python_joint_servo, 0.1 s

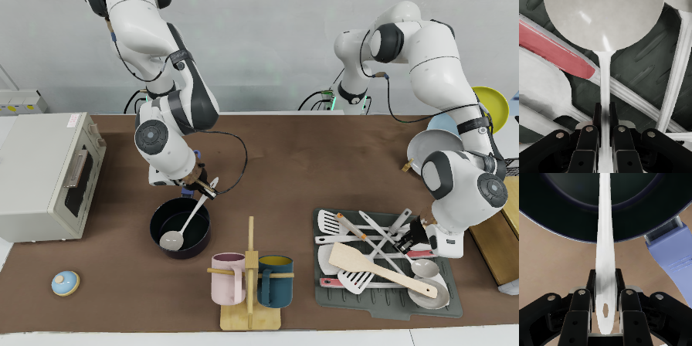R joints 13 21 3 -97 15 110 54, 574 -172 105, -20 19 -96, -68 -73 0, 20. L joints -5 41 1 -73 -10 112 -35, 730 382 44, -5 -15 -99, 62 -78 9, 10. Camera 1056 -53 883, -58 4 -82, 3 100 2
right.servo_j([0.228, 0.372, 0.060, -1.699, 0.253, 1.924, 0.951])
right.gripper.move(0.020)
left.servo_j([-0.080, 0.718, 0.009, -1.268, -0.167, 1.950, -0.607])
left.gripper.move(0.010)

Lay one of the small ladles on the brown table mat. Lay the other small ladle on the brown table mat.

right.servo_j([0.229, 0.364, 0.059, -1.681, 0.252, 1.898, 0.958])
right.gripper.move(0.000)
left.servo_j([-0.080, 0.711, 0.009, -1.255, -0.165, 1.930, -0.611])
left.gripper.move(0.000)
